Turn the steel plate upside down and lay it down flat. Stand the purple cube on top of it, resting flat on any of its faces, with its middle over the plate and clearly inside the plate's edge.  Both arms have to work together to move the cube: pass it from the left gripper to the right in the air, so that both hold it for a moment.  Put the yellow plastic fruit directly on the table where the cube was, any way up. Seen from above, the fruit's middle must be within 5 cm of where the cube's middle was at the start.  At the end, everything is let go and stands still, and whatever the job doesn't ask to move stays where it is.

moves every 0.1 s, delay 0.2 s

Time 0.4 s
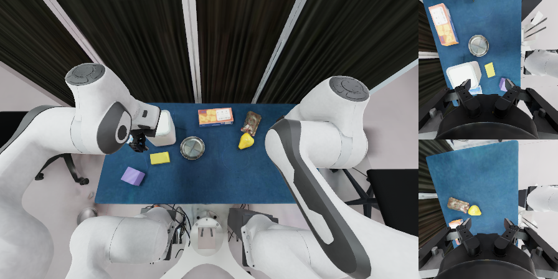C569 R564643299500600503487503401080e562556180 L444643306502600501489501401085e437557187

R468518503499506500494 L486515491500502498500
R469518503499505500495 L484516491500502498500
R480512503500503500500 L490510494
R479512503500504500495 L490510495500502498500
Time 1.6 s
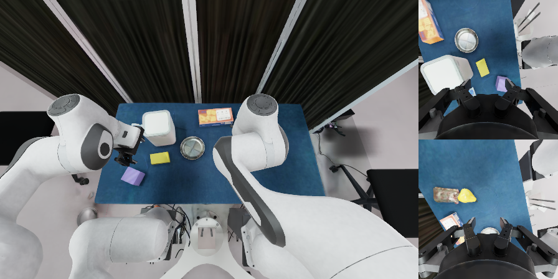C569 R530662302500600502466502406062e559551195 L429659296510599498481500402085e436559183

R475512503500506500495 L488512493499503498500
R466520503500506500500 L483518490499502497500
R477514503500503500500 L487512494
R481511504500503500495 L490510494500502499500
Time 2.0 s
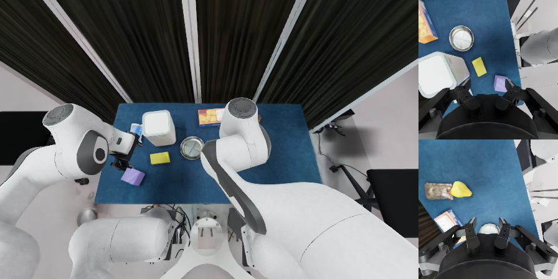C569 R520668303500600501459501409057e557550203 L425665292513599497478500402085e436559184

R476512503500505500495 L488512493499503498500
R465519504499506500500 L483518490499502498500
R478514504499504500500 L488513494
R482512505500503499495 L490511494500502499500
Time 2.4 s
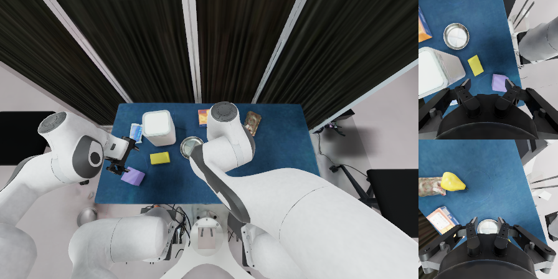C569 R509674304500600501454501411051e555549212 L420670289516599496475500403085e436558185

R477513504501505499495 L488513492499503498500
R465520502500506500500 L483518490499502497500
R477514504499504500500 L489512494
R481511506500503500495 L490511495500502499500
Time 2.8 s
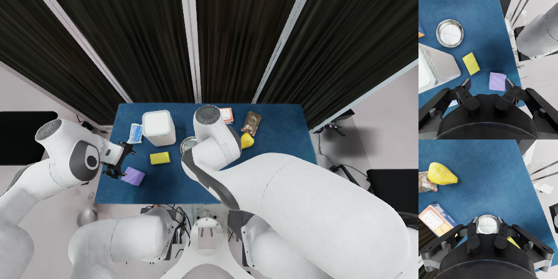C569 R499680304500600501448501415046e553550223 L415675286518598494473500404085e435557188

R476512504500505499495 L487513492500503498500
R465519502500505500500 L483518489499502497500
R477514503500503500500 L488512493
R481512506500504500495 L492512497499502499500
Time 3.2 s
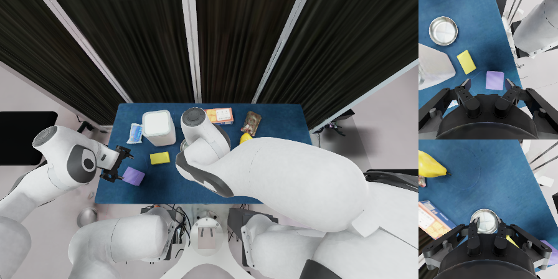C569 R489686305500600500442500418041e552552235 L410681283521598493470500405085e434555193

R477513504500505499495 L492516497
R465519502499505500500 L490522494499502498500
R477515503499504500500 L493515497
R487514506501504500500 L496510499
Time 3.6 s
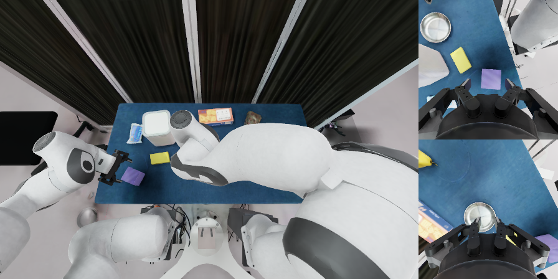C569 R479692306500600500437500422036e549556246 L406687280523597492468499405085e431553199

R489517504501504499500 L496509500500501499500e492499511
R484522500500503500500 L497512498
R487518502500503500500 L497510499
R492511505 L497507499500501500500
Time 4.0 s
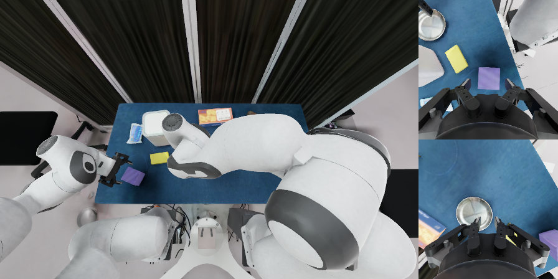C569 R471700307500600499433499426036e545562255 L405692279525596491466500406085e429551206

R495506502500501499500 L498504499
R496508500 L499505500
R499508502500502500500 L499505501
R499509502e490503499 L500506501500501499500
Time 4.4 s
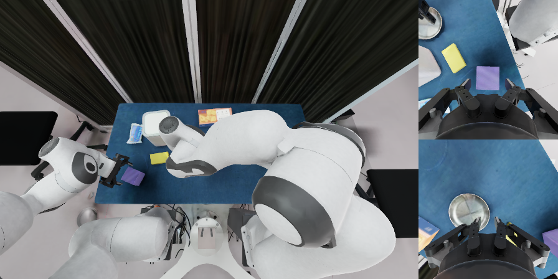C569 R469703307500600500431500428036e543565258 L404694279525596491465500406085e427551209

R498508501e489503498 L499506500
R498507499 L499505500
R499507501 L499506500
R500507502500501500500 L500504501
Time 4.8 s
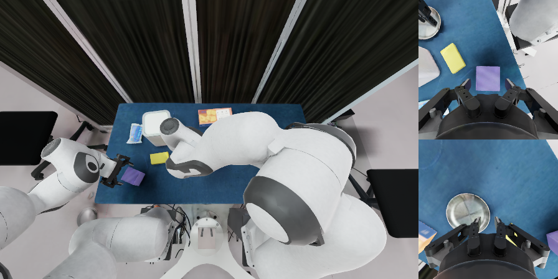C569 R468706307500600500430500429036e540566259 L404696279525596491465500406085e426551212

R499504501 L500502501
hold
hold
hold
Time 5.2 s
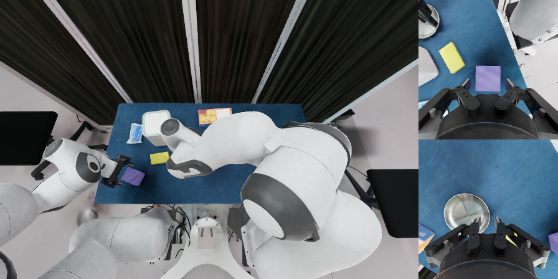C569 R468708308500600500430500429036e539567260 L404697279525596491465500407085e426550214

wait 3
R500503500 L500503500
R500505500 L500506500500501499500
R500506499 L500507500
R499506500 L500507501
R500506500 L500506501500501501500
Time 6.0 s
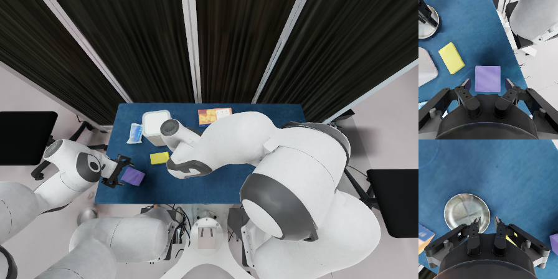C569 R469709308500600500429500429036e539567260 L404699279526596490464501407085e426550216

R499505500e491501497 L500506500
R499506500e490502496 L500507500
R498506499 L500507500
R500504499 L500506500
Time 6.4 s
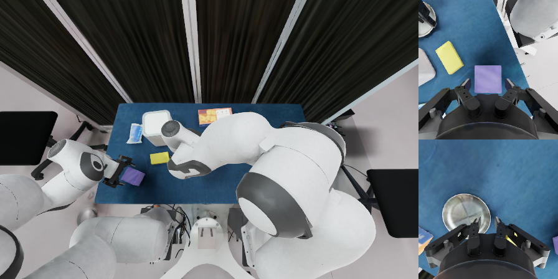C569 R469711308500600500429500429036e537568260 L404701279525596490463500407085e425550220

R501506501 L500506500
R500507500 L500507500
R499506500 L500507500
R500505501e493502498 L500507500
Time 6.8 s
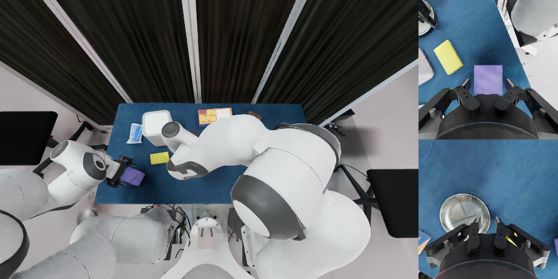C569 R469713307500600500429500429036e535569260 L404703279526596490463500407085e425550224

R499504501e492501496 L500506500
R498504499 L499506500
R499503499 L499506501
R501504501 L500506501
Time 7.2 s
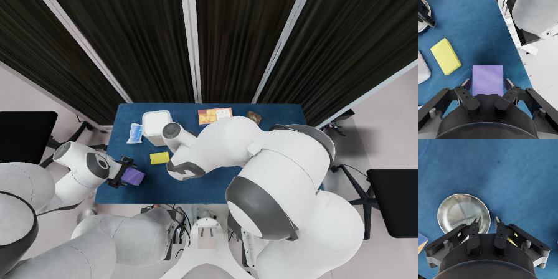C569 R469714307500600500429500429036e533570259 L404706279526596490463500407085e425550229

R500504501500500500489 L499504499500500500491
R500502501500500500489 L500501499500500500491
R500501501500500500468 L499499500500500500463
R501501501500500501476 L500498500500501500469
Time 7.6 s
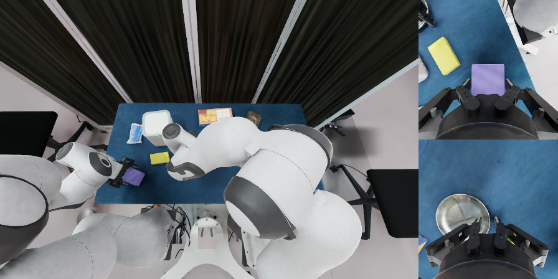C569 R469715307501600500429500429028e533570260 L404707279526596490463500407079e426550233

R501501501500500501476 L500498500500500500473
R501501500499500500484e496500497 L500498499500500500482
R502502500499500500484e496500497 L501499499500500500485
R501502499499500500484 L501500499500500500485
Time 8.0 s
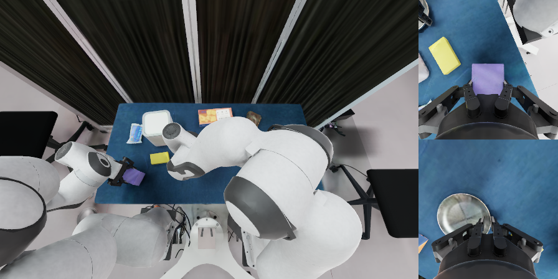C569 R469715308500600500429500429016e533570259 L404707279526596490463500407060e426550232

R501502499 L501500500500500500485
R501502499
R501502499
R501503499
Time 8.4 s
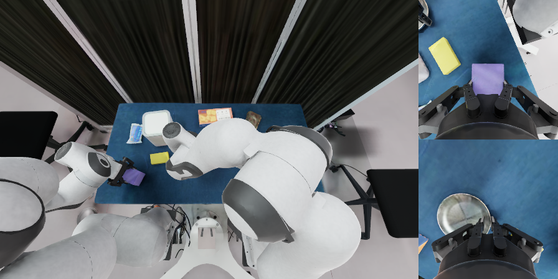C569 R469715308500600500429500429016e532570259 L404707279526596490463500407060e426550231

R501503499
R501502499
R501493500499501502490 L500492500
R502484500498502504490 L500484500500500499490
R504466501496504507490 L500472500499499498490
R505455500495505509490 L501467499499498497490
R505453499493506513488 L503462501498498497490
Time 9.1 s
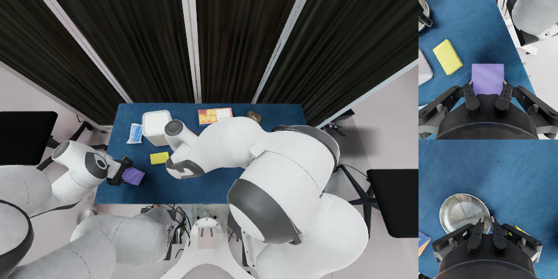C569 R469711309496600498427496431014e536567257 L404703279526596490463501407060e425550223

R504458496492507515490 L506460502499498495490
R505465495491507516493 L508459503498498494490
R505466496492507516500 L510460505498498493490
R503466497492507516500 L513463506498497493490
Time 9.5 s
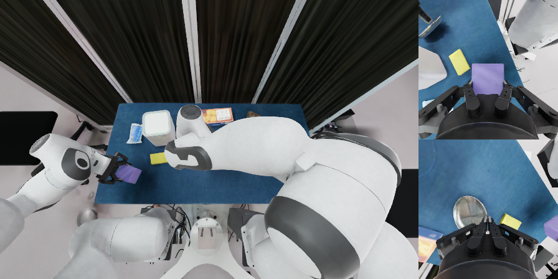C569 R471693309478597491423477440002e547559250 L406687280532594490466502406060e427552203

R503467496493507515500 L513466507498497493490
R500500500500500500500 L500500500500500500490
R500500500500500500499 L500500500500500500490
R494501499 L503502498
